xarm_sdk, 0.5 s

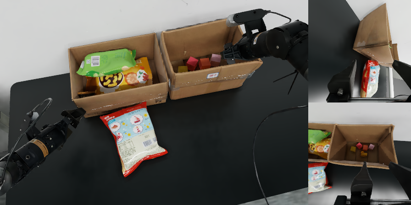R 484 -231 246, 53 4 -85, 9 -100 1, 62. L 401 267 123, 67 -49 -56, 20 -60 77, 99. Camera 90 75 800, 44 -8 -89, -17 -99 0
right.set_servo_cartesian([484.2, -231.0, 246.1, 179.3, -32.2, 5.8])
right.set_gripper_position(529)
left.set_servo_cartesian([401.2, 266.8, 122.8, 126.0, -17.8, 41.3])
left.set_gripper_position(839)

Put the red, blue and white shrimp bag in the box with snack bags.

right.set_servo_cartesian([378.3, -259.2, 258.5, 168.5, -38.2, 20.6])
right.set_gripper_position(536)
left.set_servo_cartesian([353.9, 188.1, 68.8, 111.9, 4.7, 27.1])
left.set_gripper_position(846)
